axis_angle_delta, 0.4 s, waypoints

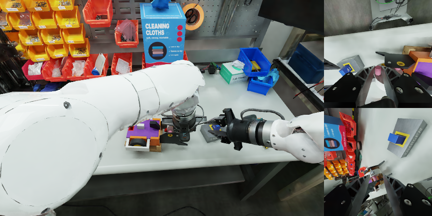R 462 -197 145, 63 53 -57, -49 -30 -82, 32. L 484 -113 113, 22 -14 -96, 17 98 -11, 13. Camera 96 17 658, 68 -8 -73, -12 -99 0

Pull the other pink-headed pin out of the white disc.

right position: 0.1 0.3 -0.2; rotation: -0.33 -0.94 -0.02 3.1; gripper: 3.2
left position: -3.0 1.1 0.4; rotation: 0.41 0.68 -0.60 0.3; gripper: 0.0
